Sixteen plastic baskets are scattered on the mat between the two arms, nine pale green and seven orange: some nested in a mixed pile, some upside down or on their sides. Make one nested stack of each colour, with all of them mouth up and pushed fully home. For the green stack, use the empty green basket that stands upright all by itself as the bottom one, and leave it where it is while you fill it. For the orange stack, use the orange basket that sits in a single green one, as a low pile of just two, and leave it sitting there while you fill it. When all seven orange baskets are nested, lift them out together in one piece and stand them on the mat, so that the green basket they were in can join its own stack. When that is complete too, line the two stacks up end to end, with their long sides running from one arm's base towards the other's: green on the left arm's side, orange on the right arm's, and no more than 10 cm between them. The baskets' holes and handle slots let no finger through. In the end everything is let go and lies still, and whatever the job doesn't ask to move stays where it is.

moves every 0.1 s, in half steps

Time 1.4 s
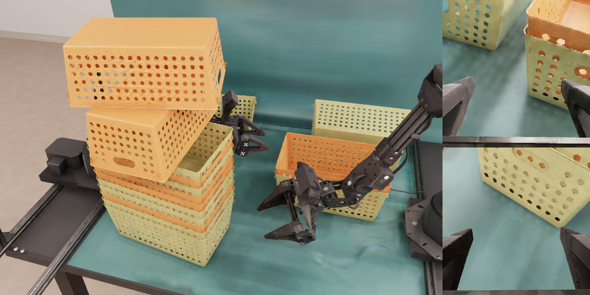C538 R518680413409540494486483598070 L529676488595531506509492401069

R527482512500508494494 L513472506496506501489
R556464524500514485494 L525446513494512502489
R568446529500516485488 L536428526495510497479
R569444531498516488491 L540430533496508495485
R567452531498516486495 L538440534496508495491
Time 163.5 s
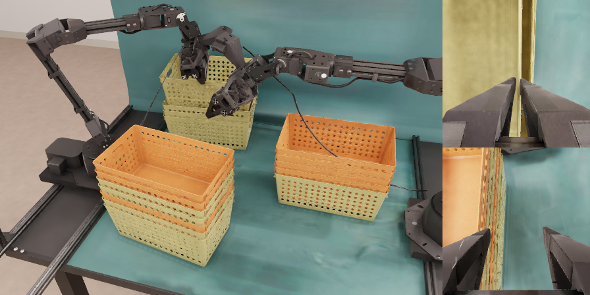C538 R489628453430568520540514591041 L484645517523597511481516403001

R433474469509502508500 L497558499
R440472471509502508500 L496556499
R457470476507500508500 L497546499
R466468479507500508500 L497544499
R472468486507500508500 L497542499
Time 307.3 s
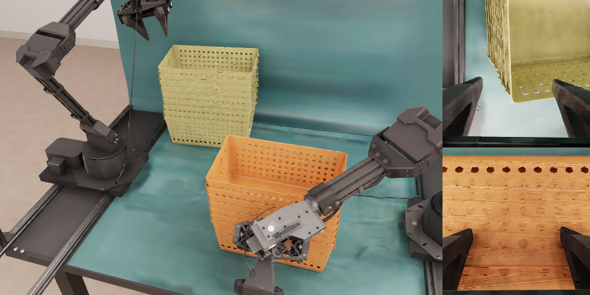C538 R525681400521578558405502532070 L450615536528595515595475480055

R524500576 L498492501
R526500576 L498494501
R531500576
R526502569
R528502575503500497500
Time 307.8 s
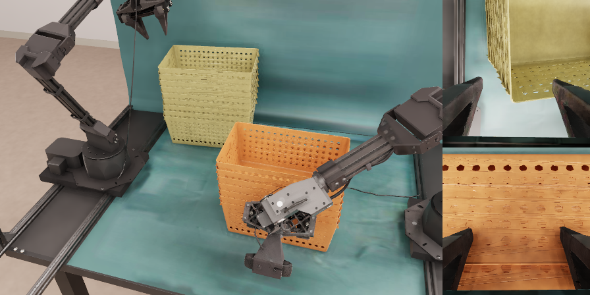C538 R531680414521579558405501532070 L450615536529595516595475480055

R532504582
R529502571
R528504575
R534504581
R529504571
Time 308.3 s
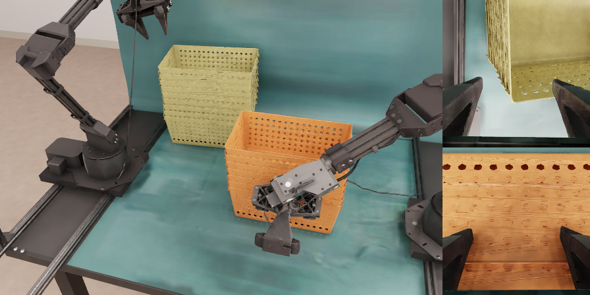C538 R536680427520578559405501531070 L450615536529595516595475480055

R531504576
R536506579501500497500
R533506569
R532504574
R536508579
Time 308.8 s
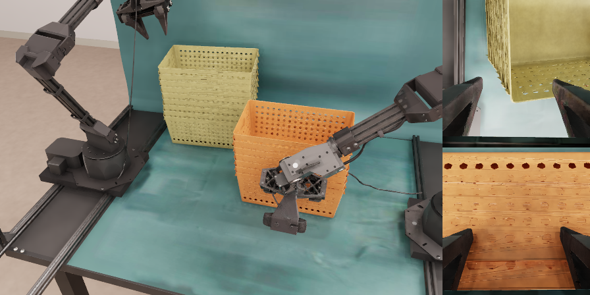C538 R542680441519579559405501530070 L450615536529595516595475480055

R533506569
R534506575503500497500
R538508578
R533508569
R536508573
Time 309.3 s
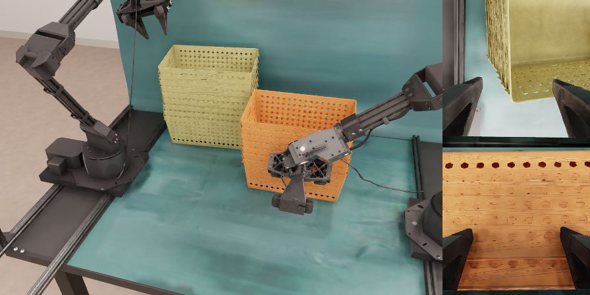C538 R547679455518578559405500530070 L450615536529595516595475480055

R538510578
R534510567
R538510572
R539510578500500494500
R534510567
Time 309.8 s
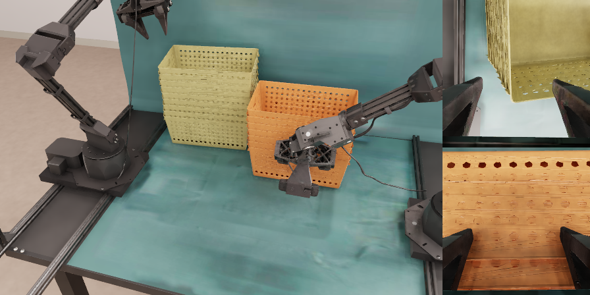C538 R553679468518578559404500529070 L450615536529594516595475480055

R538508572
R541510575501500496500
R537512564
R538510568
R540510571
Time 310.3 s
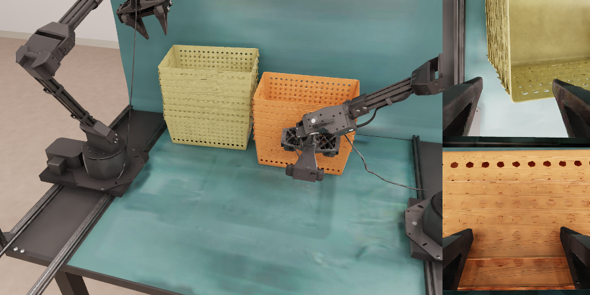C538 R558679482518578560404500528070 L450615536529594516595474480055

R539510569
R538508568
R529510552501500497500
R522510541
R514510525
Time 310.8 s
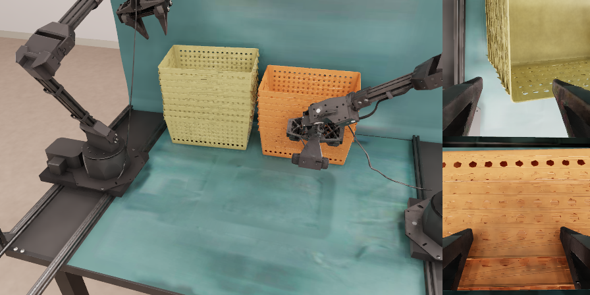C538 R563679492517578560404499528070 L450615536529594516595474480055

R511510513
R504510492
R498512475
R489504451
R477500428
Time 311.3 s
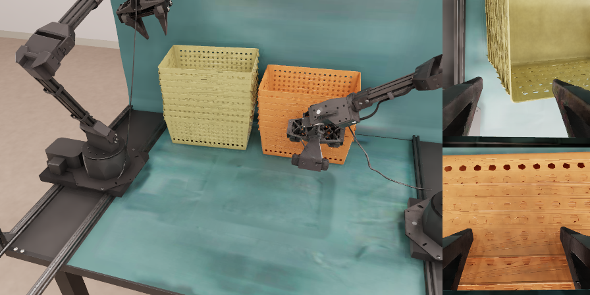C538 R563678488518578560404500529070 L450615536529594516595474480055

R481500441
R490480457
R498466475
R498456480
R491466484
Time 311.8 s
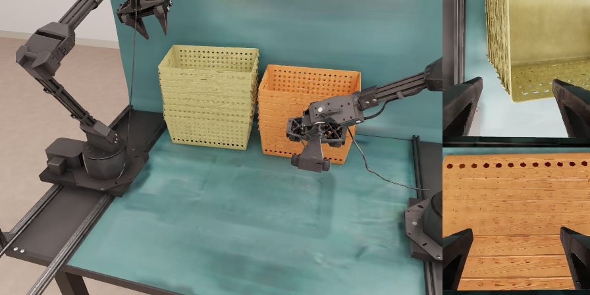C538 R561671481519578560404500530070 L450615536529594516595474480055

R489472487
R491478490
R491480490
R491486490
R491490492
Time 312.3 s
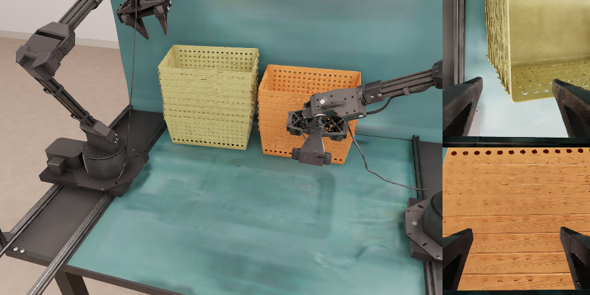C538 R561665479519578560405500530070 L450615536529594516595474480055

R490490495
R490490495
R492488494
R490496495
R491502497
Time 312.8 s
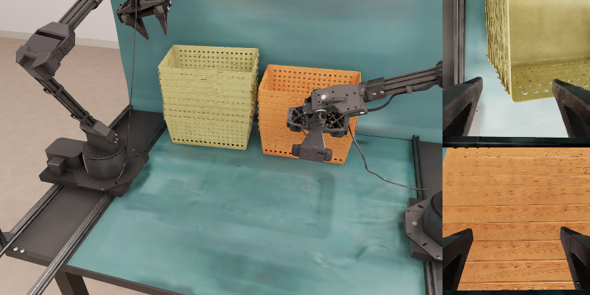C538 R561662478519578560405500530070 L450615536529594516595474480055

R491504497
R493506498
R491506497
R493506498
R496508499
R498508501
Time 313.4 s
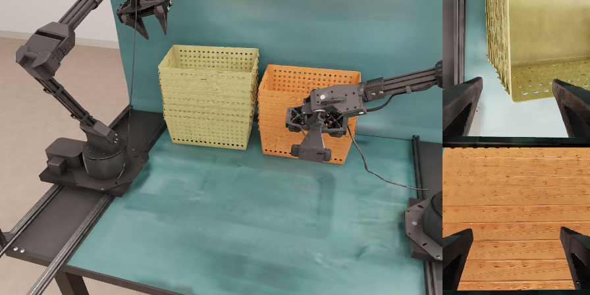C538 R560662478518578560404500529070 L450615536529594516595474480055

R500506500
R500504500
hold
hold
hold
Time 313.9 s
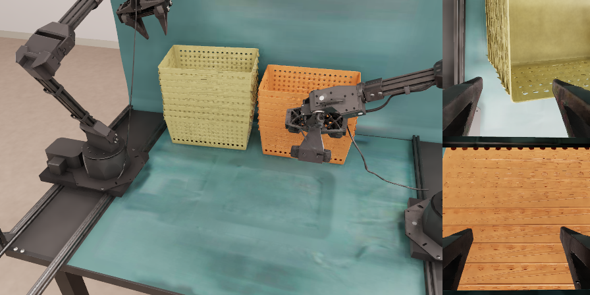C538 R560662478519578560404501529070 L450615536529594516595474480055

hold
hold
hold
hold
hold
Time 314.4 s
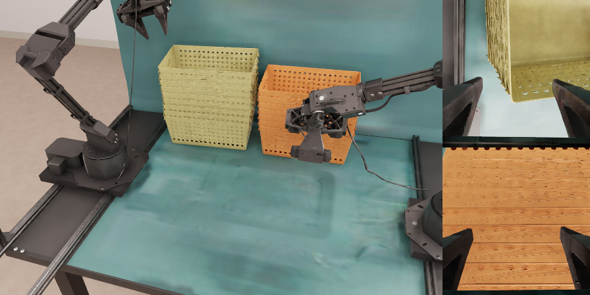C538 R560662478519578560404501529070 L450615536529594516595474480055

hold
hold
hold
hold
hold
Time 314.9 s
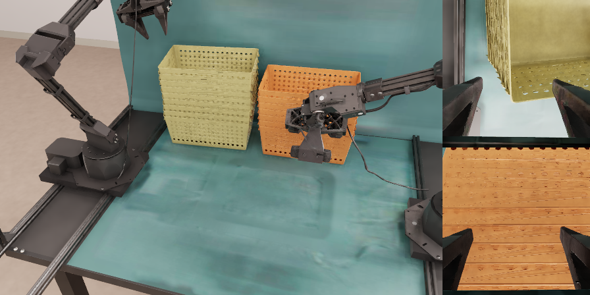C538 R560662478519578560404501529070 L450615536529594516595474480055

done
